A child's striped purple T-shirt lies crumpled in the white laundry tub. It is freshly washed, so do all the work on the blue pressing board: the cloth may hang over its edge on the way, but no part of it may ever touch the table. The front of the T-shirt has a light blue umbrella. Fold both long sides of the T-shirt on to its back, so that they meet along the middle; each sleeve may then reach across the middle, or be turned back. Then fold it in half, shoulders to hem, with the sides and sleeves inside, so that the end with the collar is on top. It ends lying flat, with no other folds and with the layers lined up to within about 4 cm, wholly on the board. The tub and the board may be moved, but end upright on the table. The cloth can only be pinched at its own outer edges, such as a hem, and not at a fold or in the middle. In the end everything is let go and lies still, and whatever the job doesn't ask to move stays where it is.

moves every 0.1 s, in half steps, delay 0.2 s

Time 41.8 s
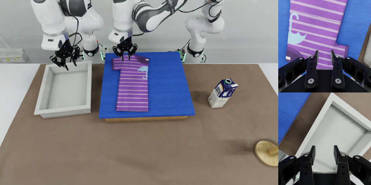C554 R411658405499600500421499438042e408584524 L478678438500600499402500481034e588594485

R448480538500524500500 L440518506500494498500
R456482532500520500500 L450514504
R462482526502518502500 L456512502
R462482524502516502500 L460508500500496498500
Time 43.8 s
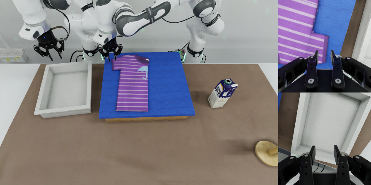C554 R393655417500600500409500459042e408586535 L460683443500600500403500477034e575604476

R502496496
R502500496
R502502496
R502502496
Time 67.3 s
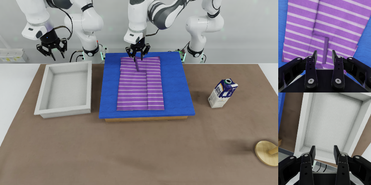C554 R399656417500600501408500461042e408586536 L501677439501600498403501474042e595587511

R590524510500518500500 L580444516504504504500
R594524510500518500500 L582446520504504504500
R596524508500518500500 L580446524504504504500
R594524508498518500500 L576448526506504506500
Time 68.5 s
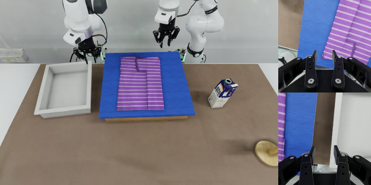C554 R438667421499600499401499483042e412587537 L539652439504600497404503473042e600591542

R570532496504512498500 L578484528506506510500
R568534494504512498500 L582490526506506510500
R566534494504512498500 L584492526504508508500
R566534494504510498500 L586494526504508508500
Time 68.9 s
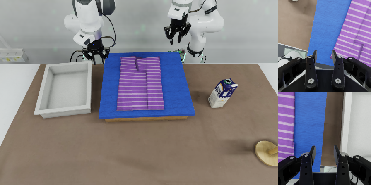C554 R447670422499600498401499488042e413587536 L552648440503600498404503472042e603593548

R566532496504510498500 L590494524504508506500
R568532496504510498500 L594494522502508504500
R568532496504510498500 L596494518502508502500
R568534496504510498500 L598494518502506502500
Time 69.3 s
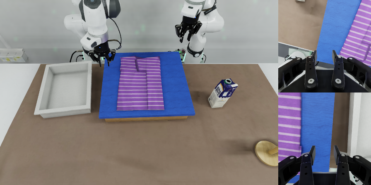C554 R454674422499600498400499493042e414586534 L566646442501600499404501472042e605596554

R568534498504510498500 L598494516502506502500
R566532498504510498500 L592496516502506502500
R556524496504508498500 L568498514502508502500
R552520496506506498500 L558498514504508502500
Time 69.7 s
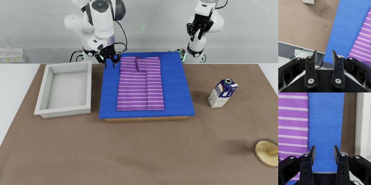C554 R461678422499600498400499497042e415586531 L580645443501600499404501472042e607598558

R548518496506506498500 L552498512504508502500
R548516496504506498500 L548498512504506502500
R548514494504504498500 L544500510502506502500
R546510494504504498500 L538500510502506502500
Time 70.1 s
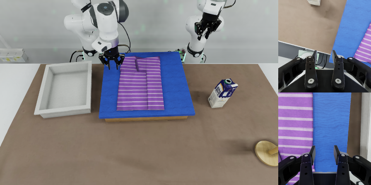C554 R464681423499600498400499499042e416585529 L588644444501600499404500472042e607599560

R542508494504504498500 L532500510502508502500
R540508492504504496500 L530500512504508502500
R540508492504504496500 L528502510504508502500
R540508494506504498500 L528502510504506502500
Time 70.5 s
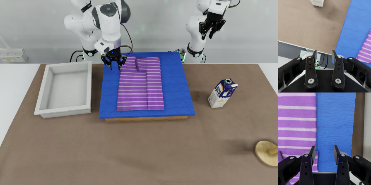C554 R467682423499600498400499500042e416585528 L592644444501600499404500472042e607599560

R540508494506504498500 L526502510502506502500
R538506494506502498500 L520502510502506502500
R534504494 L514502510502508502500
R530502492 L510502510502508502500
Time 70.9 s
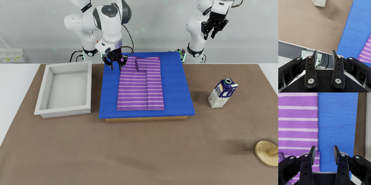C554 R468683423499600498400499501042e417585527 L595644444501600499404500472042e607600560

R530502494 L510502510502508502500
R530502494 L510502508504508502500
R526502494 L510502508504506502500
R516504494 L508502506
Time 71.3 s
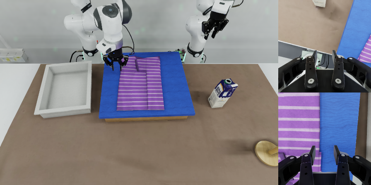C554 R470683423499600499400499501042e417585526 L595644444501600499404500473042e607600561

R504502496 L504502504
R496500498
R492498500
R492496504
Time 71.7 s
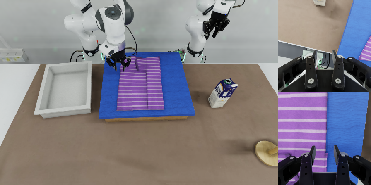C554 R473684422501600501400501502042e417584522 L596644445500600500403500475042e608600561

R492496504
R492496504
R492496504
R492496504
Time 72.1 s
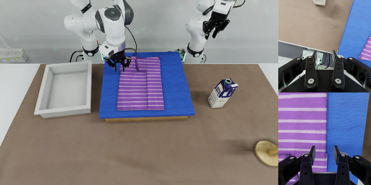C554 R473684422501600501400501502042e417584522 L596644445500600500403500475042e608600561

R494496504
R496496502
R496494502
R496494502
R496496502
R498498502
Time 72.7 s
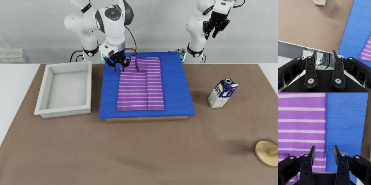C554 R472684422500600501400500502042e417584522 L596644445500600500403500475042e608600561

hold
hold
R498504502
R498504502
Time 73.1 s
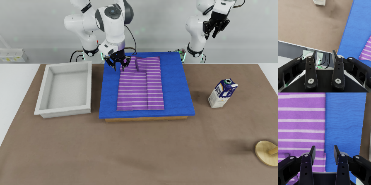C554 R472683422500600501400500502042e416584523 L596644445500600500403500475042e608600561

R498524502
R498538504498502500500
R500544502
R504544498
R508540494
R510536492
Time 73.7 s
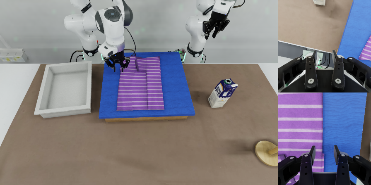C554 R470687423499600501400499503042e416584523 L596644445500600500403500475042e608600561

R512532490
R512532490
R514532490
R514528488
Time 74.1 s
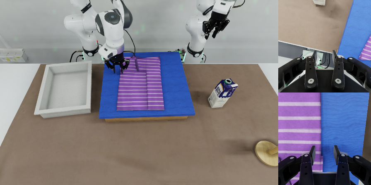C554 R470690424499600500400499503042e417584523 L596644445500600500403500475042e608600561

R516530488
R516530486
R518528486500500498460
R518524486500500498460
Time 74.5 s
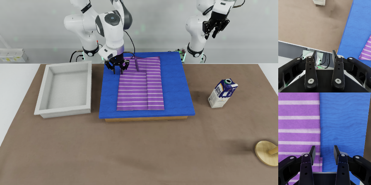C554 R470692424499600500400499503042e417584523 L596644445500600500403500475042e608600561

R518520486500500498460
R516518486500500498473
R516516486500500498488
R516516486500500498488
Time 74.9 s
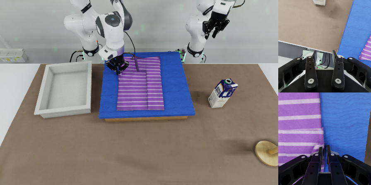C554 R470693424499600500400499503011e417584522 L596644445500600500403500475042e608600561

R514516488500500498488
R510514492
R506512496
R504512498
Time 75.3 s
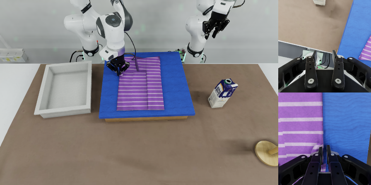C554 R471694423500600499400500503011e417584521 L596644445500600500403500475042e608600561

R504512500
R502512500
R502512502
R502512502
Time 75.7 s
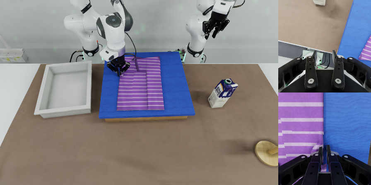C554 R472694422500600499400500503012e417584520 L596644445500600500403500475042e608600561

R502512502
R502512502
R502512502
R502512502
R502512502
R502512502
R502512502
R502512502
R502512502
R502512502
R512474502502500506490
R524438502502500514490
R544404502504498520490
R560380498504498520490
R576378496504498520490
R582388496504498520490
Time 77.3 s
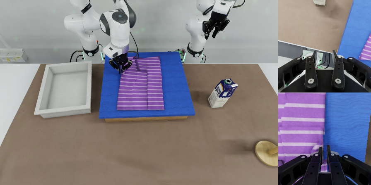C554 R476685423491600499400491503012e418584518 L596644445500600500403500475042e608600561

R590416496506498522490
R594440494506498524490
R572464494508500518490
R572494494508500518490
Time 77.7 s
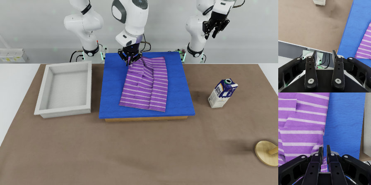C554 R488671423479598497402479501012e421585510 L596644445500600500403500475042e608600561

R570512494508500518490
R562516498506500518490
R564526500506500516490
R558530500506500516490
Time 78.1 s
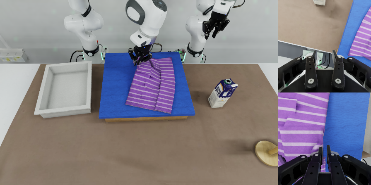C554 R499673422471596498404471501012e426588496 L596644445500600500403500475042e608600561

R550528500506500514490
R538518500506500512490
R528512498504500510490
R518506498502500510490
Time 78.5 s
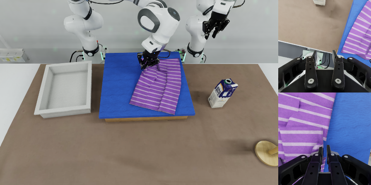C554 R508681422465594499406465500012e431593484 L596644445500600500403500475042e608600561

R512502498502502510490
R510498500502502510490
R508494500502500510490
R504492498502500510490
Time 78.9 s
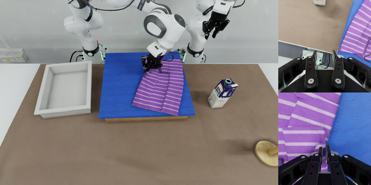C554 R511686422461592500408461499012e435597478 L596644445500600500403500475042e608600561

R502492498500500510490
R502492498500502508490
R502490498500502508490
R498486498502502506490
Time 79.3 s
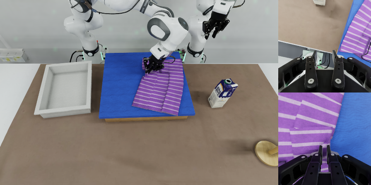C554 R513688422459591500409459499012e438599475 L596644445500600500403500475042e608600561

R496480496
R494478496
R492474496
R492474498
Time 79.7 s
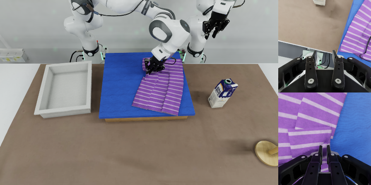C554 R514690422458591501409458499012e439601474 L596644445500600500403500475042e608600561

R492474498
R494478498
R496486500
R496492500
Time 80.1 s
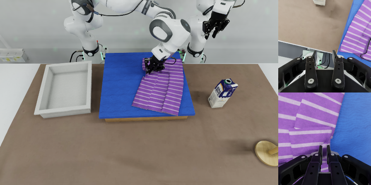C554 R513688422457590501410457500012e440601474 L596644445500600500403500475042e608600561

R496498500
hold
hold
hold
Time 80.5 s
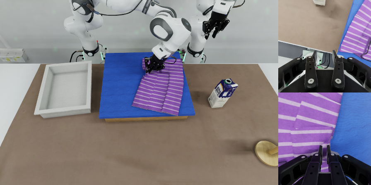C554 R513687422456590501410456500012e440601474 L596644445500600500403500475042e608600561

hold
hold
hold
hold
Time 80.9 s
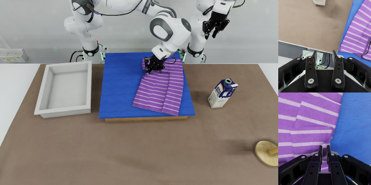C554 R513687422456590501410456499012e439600475 L596644445500600500403500475042e608600561

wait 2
R476502502498500488490
R452506504498500474490
R430508504498502462490
R406506506496504460490
R394506512494504462490
R392510518492504466490
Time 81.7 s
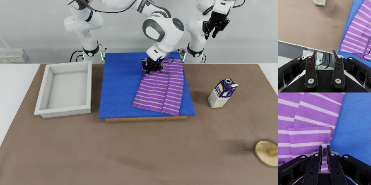C554 R509688420471596503404471499012e432595482 L596644445500600500403500475042e608600561

R402512520490504472490
R412512516490504476490
R428512514492504480490
R450508510494504486490
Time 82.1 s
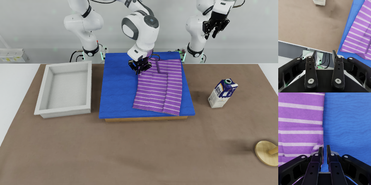C554 R495689421487599503401487499012e423587498 L596644445500600500403500475042e608600561

R462508508494504488490
R470506506496504488490
R472506504496502488490
R472506502496502490490
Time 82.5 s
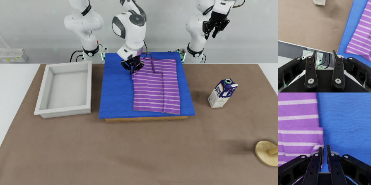C554 R489690422493600502400493500012e421585508 L596644445500600500403500475042e608600561

R474504502496502490490
R476504504496504490490
R476504504496504490490
R478502504496504492490
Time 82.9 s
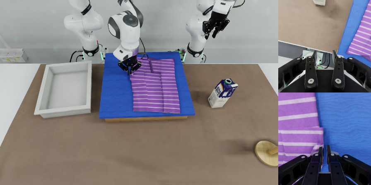C554 R486691422496600502400496500012e420584511 L596644445500600500403500475042e608600561

R484502504496502494490
R490500504496502496490
R494500504496502496490
R496500504496502496490
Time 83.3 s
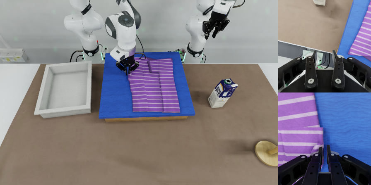C554 R484691422498600501400498501012e420584513 L596644445500600500403500475042e608600561

R496500504496502496490
R494500502
R494500502
hold
